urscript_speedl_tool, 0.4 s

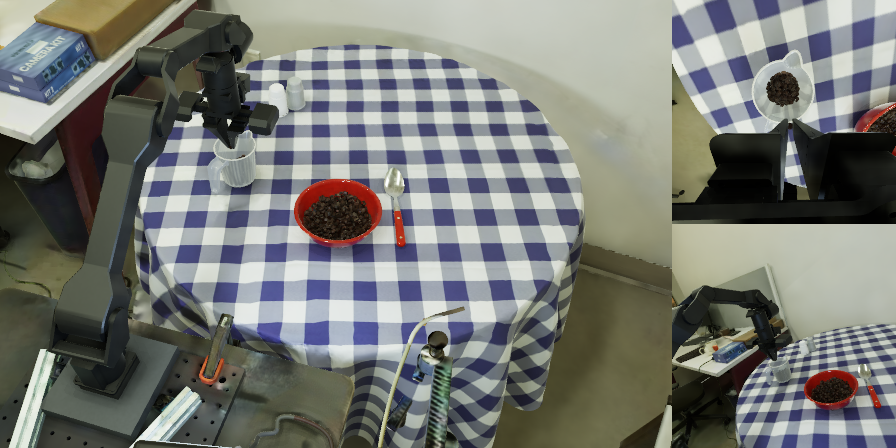R -204 782 908, -1 100 2, 97 1 -24, 4. Camera 903, 0 74 67, 100 1 0

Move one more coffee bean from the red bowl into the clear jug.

speedl(in_tool([0.003, -0.012, 0.002, -0.01, -0.01, -0.02]), a=5)
rq_move(255)
